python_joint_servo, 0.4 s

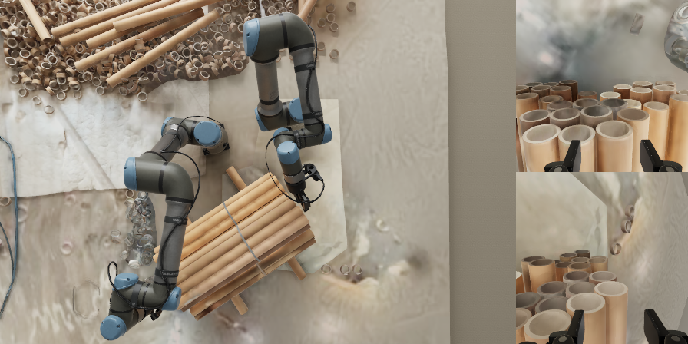R joints -273 -57 -137 -29 97 -105, -409 -102 325, -74 -11 -67, -64 -23 74, 54. L joints 67 -120 -52 -97 99 48, -618 576 328, -7 -11 -99, 94 33 -10, 54. Camera -248 62 1624, 2 -1 -100, -25 -97 1
right.servo_j([-4.763, -0.998, -2.389, -0.501, 1.687, -1.836])
right.gripper.move(0.054)
left.servo_j([1.176, -2.101, -0.908, -1.689, 1.732, 0.838])
left.gripper.move(0.054)

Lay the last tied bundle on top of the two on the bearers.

right.servo_j([-4.761, -0.977, -2.323, -0.587, 1.686, -1.836])
left.servo_j([1.175, -2.116, -0.809, -1.772, 1.732, 0.837])
